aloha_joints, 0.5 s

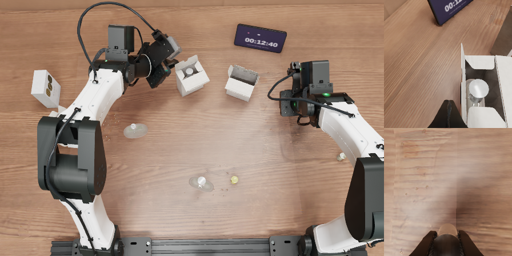R joints 2 98 58 -25 -2 0, 393 -232 65, 45 2 -89, 5 -100 0, 18. L joints -7 115 81 -17 39 43, 482 89 123, 41 -70 -58, -88 -47 -5, 0. Camera 31 36 905, 32 1 -95, -1 -100 -1
[-0.116, 2.012, 1.408, -0.291, 0.688, 0.742, 0.00, 0.034, 1.710, 1.009, -0.438, -0.037, -0.001, 0.20]

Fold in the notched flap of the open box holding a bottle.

[-0.155, 1.972, 1.383, -0.272, 0.650, 0.703, 0.00, 0.034, 1.710, 1.009, -0.438, -0.037, -0.001, 0.15]
